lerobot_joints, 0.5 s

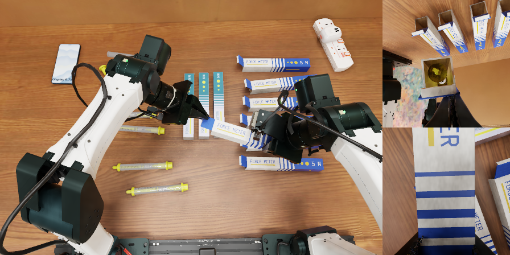R joints 8 79 62 -63 -18 -62, 250 -165 150, 11 33 -94, 95 -32 0, 32. L joints -20 107 89 -62 50 -94, 313 -3 192, -16 -76 -63, 95 -30 12, 3. Camera 68 26 801, 34 0 -94, -3 -100 -1
{"right_j1.pos": 8.0, "right_j2.pos": 78.7, "right_j3.pos": 61.5, "right_j4.pos": -63.3, "right_j5.pos": -17.7, "right_j6.pos": -62.2, "right_grip.pos": 33, "left_j1.pos": -20.3, "left_j2.pos": 106.9, "left_j3.pos": 88.7, "left_j4.pos": -61.7, "left_j5.pos": 50.0, "left_j6.pos": -94.1, "left_grip.pos": 3}

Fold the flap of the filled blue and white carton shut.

{"right_j1.pos": 8.0, "right_j2.pos": 78.7, "right_j3.pos": 61.6, "right_j4.pos": -63.3, "right_j5.pos": -17.7, "right_j6.pos": -62.2, "right_grip.pos": 31, "left_j1.pos": -22.0, "left_j2.pos": 106.4, "left_j3.pos": 80.3, "left_j4.pos": -52.7, "left_j5.pos": 50.0, "left_j6.pos": -96.6, "left_grip.pos": 2}
